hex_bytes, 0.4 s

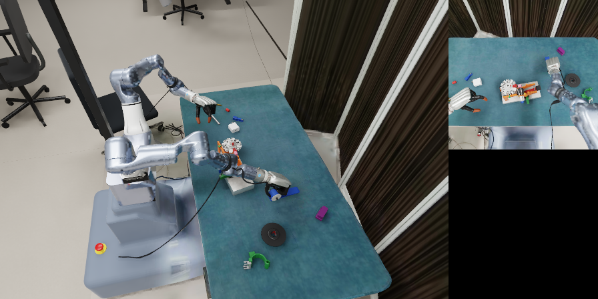R 223 1067 673, -14 99 4, 94 12 32, 42, tips -23 94 112, -39 129 134, -34 77 77, -48 82 64, -65 80 58. L -110 934 1024, -9 56 -83, 75 -51 -42, 64, tips -3 87 129, 11 138 149, 13 82 71, 32 78 72, 49 80 66. Camera 1142, -1 75 67, 100 1 0

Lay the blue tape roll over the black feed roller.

8087FA82080B8017FEFFF800800800800800800800800800800800800800800800800800800800800800538800800800800800800800800800800800800800800800
